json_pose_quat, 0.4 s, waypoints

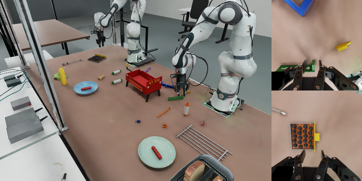R 206 -847 149, 0 0 -100, -93 -37 0, 51. L 129 262 21, 17 34 -93, -88 47 0, 38. Camera 1126 908 806, -53 -65 -55, -78 63 0
{"right": {"position": [0.206, -0.847, 0.149], "rotation": [0.001, 0.827, -0.563, -0.002], "gripper": 0.051}, "left": {"position": [0.129, 0.262, 0.021], "rotation": [0.165, -0.507, 0.840, 0.101], "gripper": 0.038}}

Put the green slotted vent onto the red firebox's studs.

{"right": {"rotation": [0.000, 0.826, -0.563, -0.002], "gripper": 0.050}, "left": {"position": [0.128, 0.262, 0.021], "rotation": [0.165, -0.505, 0.841, 0.100], "gripper": 0.000}}
